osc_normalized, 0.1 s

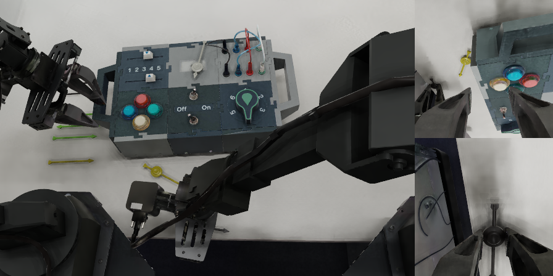R 55 89 13, 1 18 -98, 99 -14 -1, 20. L 218 258 147, -6 -41 -91, 99 -14 0, 39. Camera -105 6 706, 44 9 -90, 3 -100 -8

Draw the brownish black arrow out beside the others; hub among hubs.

[0.002, 0.003, 0.035, -0.007, 0.006, -0.001, 0.51, 0.000, 0.000, 0.000, 0.000, 0.000, 0.000, -0.18]
